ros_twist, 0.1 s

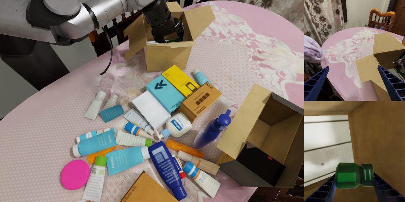R 614 -48 128, 47 9 -88, 88 -7 47, 66. L 537 208 298, 95 -17 -27, -17 -98 2, 103. Camera 453 -614 682, 5 45 -89, 100 -9 1

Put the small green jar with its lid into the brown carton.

right_twist: {linear: {x: 0.003, y: -0.014, z: -0.110}, angular: {x: -0.01, y: 0.03, z: 0.00}}
right_gripper: {position: 0.025}
left_twist: {linear: {x: 0.000, y: 0.000, z: 0.000}, angular: {x: 0.00, y: 0.00, z: 0.00}}
left_gripper: {position: 0.103}
